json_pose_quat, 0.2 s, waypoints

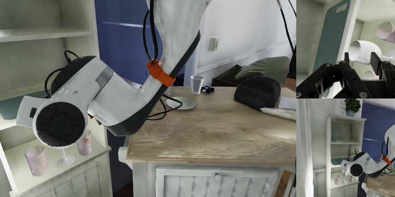R 642 249 202, 84 -37 -40, -49 -19 -85, 40. Camera 87 479 496, 61 -68 -40, -74 -67 0
{"arm": {"position": [0.642, 0.249, 0.202], "rotation": [0.208, -0.580, 0.603, -0.507], "gripper": 0.040}}

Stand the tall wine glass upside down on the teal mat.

{"arm": {"position": [0.647, 0.252, 0.160], "rotation": [0.147, -0.626, 0.518, -0.565]}}
